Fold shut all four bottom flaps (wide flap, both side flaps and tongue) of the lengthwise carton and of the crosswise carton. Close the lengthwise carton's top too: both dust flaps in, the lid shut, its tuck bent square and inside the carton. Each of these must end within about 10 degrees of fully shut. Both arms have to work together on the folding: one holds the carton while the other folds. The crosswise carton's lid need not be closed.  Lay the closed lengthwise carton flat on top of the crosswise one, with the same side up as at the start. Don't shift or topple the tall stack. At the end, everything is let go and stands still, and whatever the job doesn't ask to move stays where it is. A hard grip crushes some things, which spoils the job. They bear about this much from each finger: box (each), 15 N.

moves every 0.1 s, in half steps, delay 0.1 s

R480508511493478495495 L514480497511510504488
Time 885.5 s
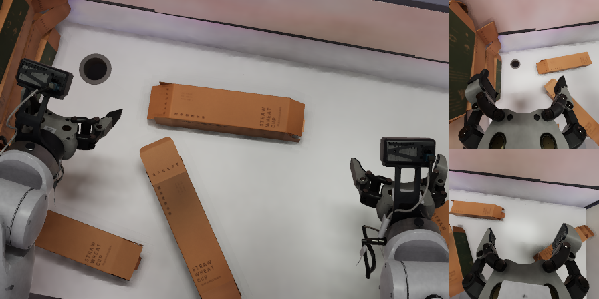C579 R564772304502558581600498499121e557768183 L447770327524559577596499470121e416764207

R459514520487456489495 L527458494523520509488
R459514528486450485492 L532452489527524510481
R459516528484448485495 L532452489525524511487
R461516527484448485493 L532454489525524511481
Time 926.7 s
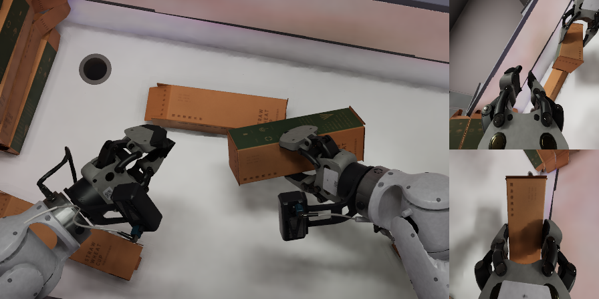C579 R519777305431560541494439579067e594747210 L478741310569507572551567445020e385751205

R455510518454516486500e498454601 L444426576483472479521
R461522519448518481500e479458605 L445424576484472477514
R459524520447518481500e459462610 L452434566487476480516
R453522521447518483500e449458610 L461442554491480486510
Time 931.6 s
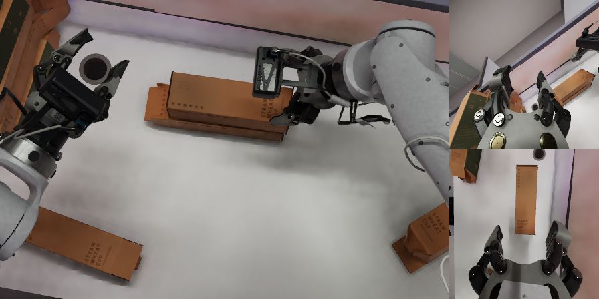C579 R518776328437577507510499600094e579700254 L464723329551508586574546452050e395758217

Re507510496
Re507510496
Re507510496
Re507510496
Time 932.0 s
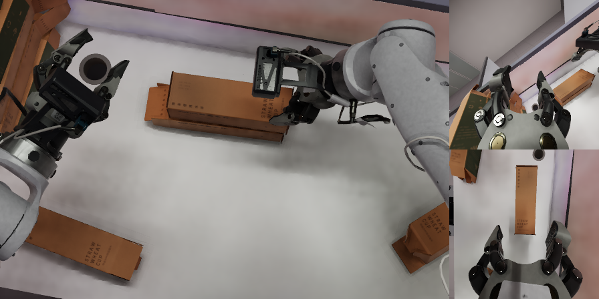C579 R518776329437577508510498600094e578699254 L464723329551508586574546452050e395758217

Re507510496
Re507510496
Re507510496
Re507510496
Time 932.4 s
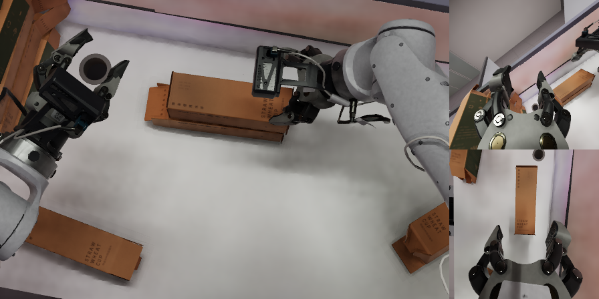C579 R518776329437577508510498600094e578699254 L464723329551508586574546452050e395758217

Re507510496
Re507510496
Re507510496
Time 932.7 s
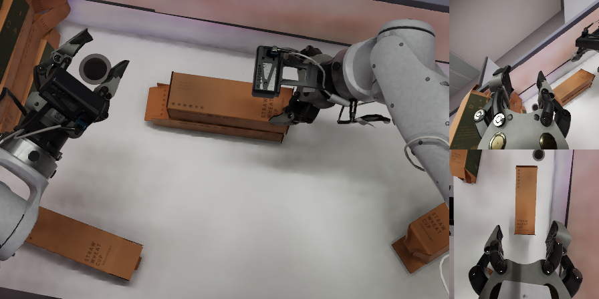C579 R518776329437577508510498600094e578699254 L464723329551508586574546452050e395758217

done
